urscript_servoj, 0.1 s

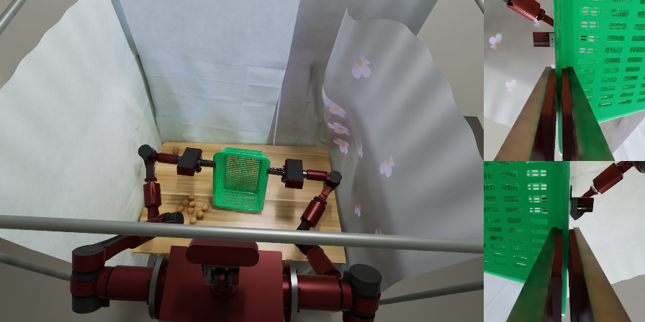R joints 134 -100 -48 -66 56 117 119, 519 -154 269, 9 99 -5, -91 10 40, 3. L joints -125 -108 72 -76 -69 106 -131, 540 102 268, -8 -100 0, 91 -7 -41, 3. Camera -97 -39 1393, 51 1 -86, 5 -100 2
servoj([2.3351, -1.7495, -0.8414, -1.1481, 0.9688, 2.0440, 2.0737]) # right
rq_move(246) # right
servoj([-2.1870, -1.8921, 1.2616, -1.3242, -1.1985, 1.8532, -2.2789]) # left
rq_move(247) # left

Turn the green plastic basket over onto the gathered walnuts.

servoj([2.3401, -1.7440, -0.8629, -1.1677, 0.9990, 2.0422, 1.9498]) # right
rq_move(255) # right
servoj([-2.1895, -1.8905, 1.2742, -1.3485, -1.2140, 1.8503, -2.1474]) # left
rq_move(255) # left
